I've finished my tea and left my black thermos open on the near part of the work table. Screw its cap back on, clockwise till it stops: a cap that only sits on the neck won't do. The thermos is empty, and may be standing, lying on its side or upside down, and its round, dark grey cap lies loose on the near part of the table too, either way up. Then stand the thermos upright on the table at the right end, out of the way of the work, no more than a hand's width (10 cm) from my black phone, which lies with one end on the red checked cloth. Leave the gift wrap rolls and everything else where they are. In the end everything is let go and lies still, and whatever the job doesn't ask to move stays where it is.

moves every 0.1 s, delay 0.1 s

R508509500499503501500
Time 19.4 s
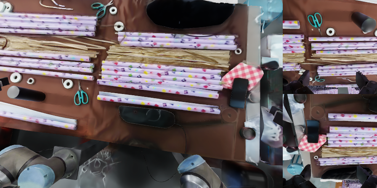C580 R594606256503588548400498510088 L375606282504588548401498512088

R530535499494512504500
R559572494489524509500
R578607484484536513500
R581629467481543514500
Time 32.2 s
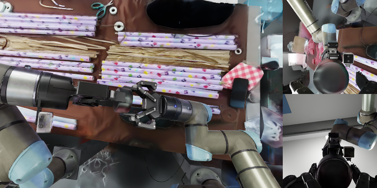C580 R478594261415449510495489401068 L480593260585551490448585492088

L503503500
L503502500
L503503500
L503503500
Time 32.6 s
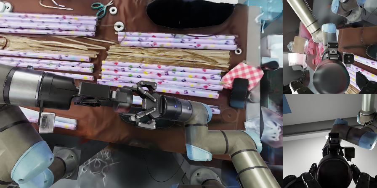C580 R478594261415449510495489401068 L481594260585551490448585492088

L502503501
L503502501
L503502500
L503502500
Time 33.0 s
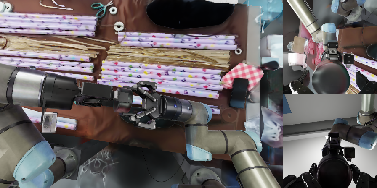C580 R478594261415449510495489401068 L482594260585551490448585492088

L503502500
L502502501
L501502500499500501460
L500501500499500501460
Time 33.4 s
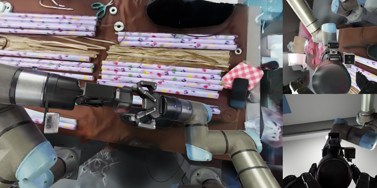C580 R478594261415449510495489401068 L483595260585551490448585492087

L500501500499500500460
L500502500500500500460
L500503500500500500460
L500503500500500501460
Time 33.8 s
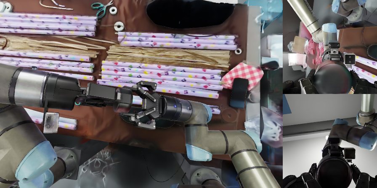C580 R478594261415449510495489401068 L483594260586551490448585492067

L500503500499500501460
L500503500
L500503500
L500503500
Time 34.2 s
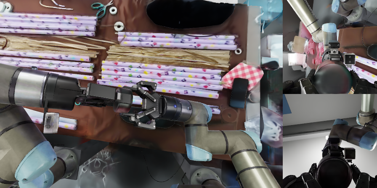C580 R478594261415449510495489401068 L483594260585551491448585492067

L500503500
L500503500
L500503500
L500503500
L501503500
L500503500
L500503500
L500503500
L500503500
R500499501500500500520 L500503500
R500499501500500500520 L500503500
R500499501500500500520 L500503500
R500500500500500500515
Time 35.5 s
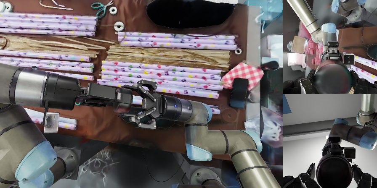C580 R478593262415449510495489401080 L483595260585551490448585492067

hold
hold
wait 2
L483489502501501500490
L466478504
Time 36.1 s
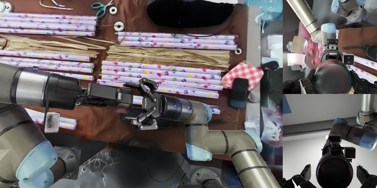C580 R478593262415449510495489401087 L482595260585552490447585491067

L453466506
L454465505
L470477503
L487489501
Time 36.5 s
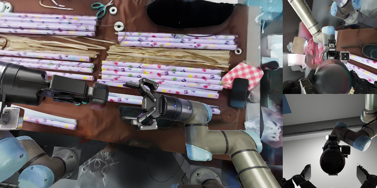C580 R478593262415449510495489401087 L467585262585552490447585492067

hold
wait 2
R497501500500498499500
R488503501501495497500
R474507503501490493500
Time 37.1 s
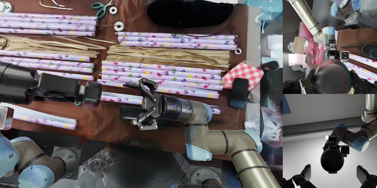C580 R477594262414449509496489401087 L466584262585552490447585493067

R460512504501486489500
R448519506501483484500
R438528508502482481500
R430539511503481477500
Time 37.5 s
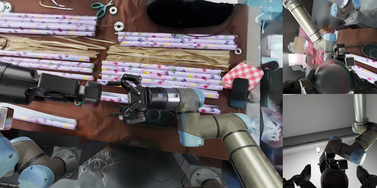C580 R463599263407463493512490401087 L466584262585552490447585493067

R422550513504482475500
R416560517505485473500
R409569519506489473500
R405576521507493473500
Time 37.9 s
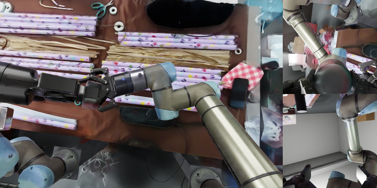C580 R435617269404494472529488405087 L466584262585552490448585493067

R401580522508498475500
R399580522509503478500
R399577519509506482500
R400572515509509486500
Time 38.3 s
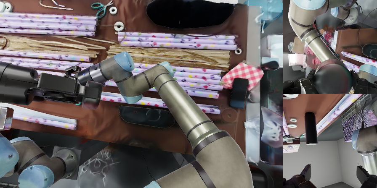C580 R399645277408526471527489404087 L466584262585552490448585493067

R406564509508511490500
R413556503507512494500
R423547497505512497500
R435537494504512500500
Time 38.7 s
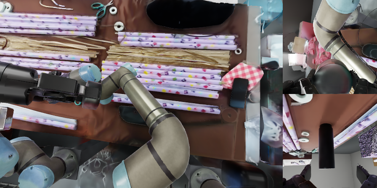C580 R370665281409539485514496401087 L466584262585552490448585493067

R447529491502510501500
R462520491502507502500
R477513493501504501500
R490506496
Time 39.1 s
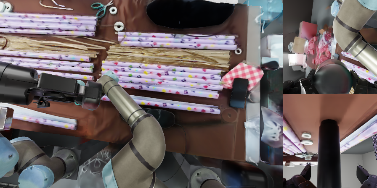C580 R348676279408539499501500400087 L466584262585552490448585493067

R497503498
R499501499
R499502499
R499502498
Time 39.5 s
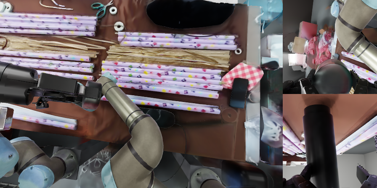C580 R347677279408538501499500400088 L466584262585552490448585493067

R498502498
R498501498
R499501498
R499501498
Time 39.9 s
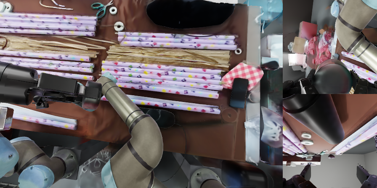C580 R347677279408538501499500400088 L466584262585552490448585493067

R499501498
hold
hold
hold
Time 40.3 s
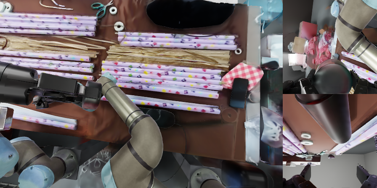C580 R347677278408538500500500400088 L466584262585552490448585493067

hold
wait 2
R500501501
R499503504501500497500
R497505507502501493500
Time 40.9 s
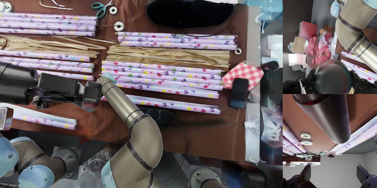C580 R347677278408538500500500400088 L466584262585552490448585493067

R497507510504501489500
R497505510506500486500
R500507511507499483500
R503508509508497480500
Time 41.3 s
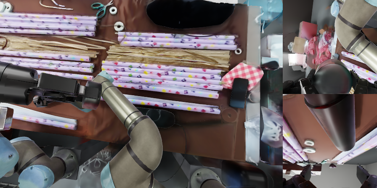C580 R346681281413549502499503400088 L466584262585552490448585493067

R509509506508496478500
R514507502508494477500
R519506498507493477500
R522503495506491477500
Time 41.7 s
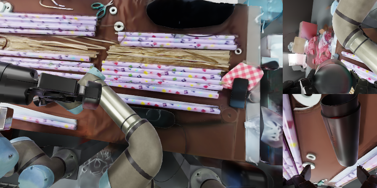C580 R348686283429571504506512401088 L466584262585552490448585493067

R524501493506490479500
R525498493505490481500
R523497493504491484500
R519496494502493488500
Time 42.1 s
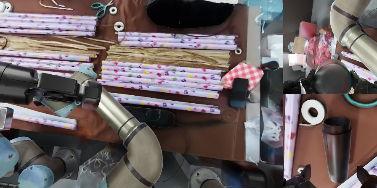C580 R357688281451587502521514403088 L466584262585552490448585493067

R512496496502495493500
R506496498501498497500
R501496500
R500497500
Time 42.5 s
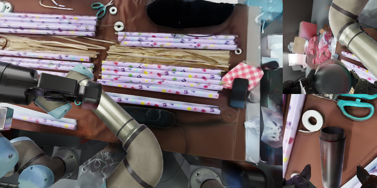C580 R362687279461592501530513405088 L466584262585552490448585493067

R500497501
hold
R500498500
R500498500
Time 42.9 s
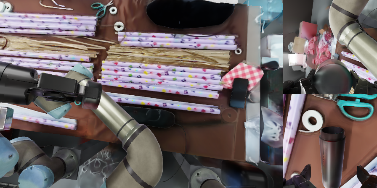C580 R362687279461592501529513405088 L466584262585552490448585493067

hold
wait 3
R497505500
R495511500
R492516500
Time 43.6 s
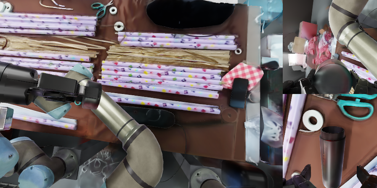C580 R362687279461592501529514405088 L466584262585552490448585493067

R493518500
R492517501
R493518501
R494514500
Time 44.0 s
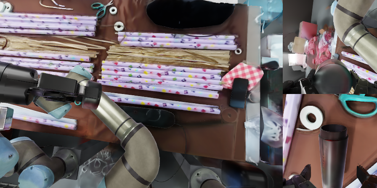C580 R359691279461592501529514405088 L466584262585552490448585493067

R495514500
R495515500
R494518500
R493518500
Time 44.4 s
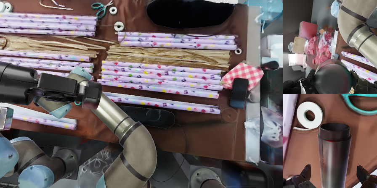C580 R357696279461592501529514405088 L466584262585552490448585493067

R493518500
R494519500
R496513500
R496512500
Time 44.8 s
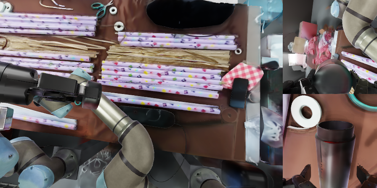C580 R355702279461592501529514405088 L466584262585552490448585493067

R496512500
R496515499
R496512500
R498507500
